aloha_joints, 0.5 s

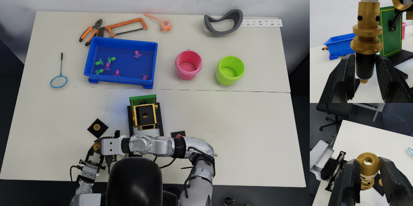R joints -70 -26 58 -27 48 42 6, 188 153 216, 2 92 -39, 97 8 24, 29. L joints 18 20 -7 12 -6 -56 -6, 208 166 114, 94 -28 17, -25 -95 -19, 25. Camera 24 -32 1079, 35 0 -94, 2 -100 1
[0.315, 0.353, -0.116, 0.211, -0.102, -0.976, -0.112, 0.30, -1.217, -0.445, 1.014, -0.465, 0.844, 0.733, 0.103, 0.35]

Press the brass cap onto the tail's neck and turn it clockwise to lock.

[0.315, 0.353, -0.116, 0.211, -0.102, -0.976, -0.112, 0.00, -1.195, -0.433, 1.075, -0.370, 0.772, 0.662, 0.157, 0.00]
